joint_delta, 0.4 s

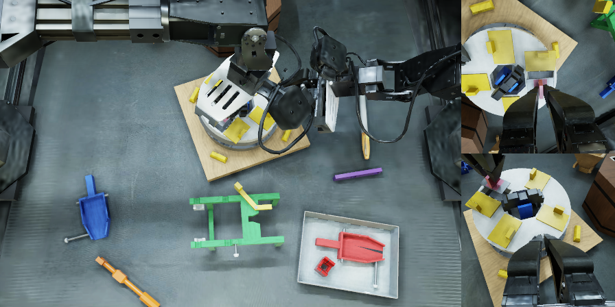R joints -19 2 62 -13 -38 7, 91 -87 76, 14 88 -45, 99 -15 0, 2. L joints 6 32 -24 -4 90 42, 40 4 119, -8 13 -99, -80 58 15, 4. Camera -247 -8 722, 33 1 -94, 0 -100 0

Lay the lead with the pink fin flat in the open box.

R500512505505504499501 L496494511498490502496
